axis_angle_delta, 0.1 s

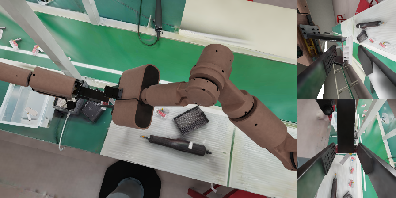R 407 72 332, 4 68 -73, 100 3 9, 43. L 407 88 321, 6 -92 -38, 7 38 -92, 45. Camera 267 -85 881, 29 7 -96, 23 -97 0

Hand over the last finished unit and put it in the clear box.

right gripper: 2.8
left position: 0.1 -1.0 -0.3; rotation: 0.99 -0.17 -0.01 0.2; gripper: 3.9
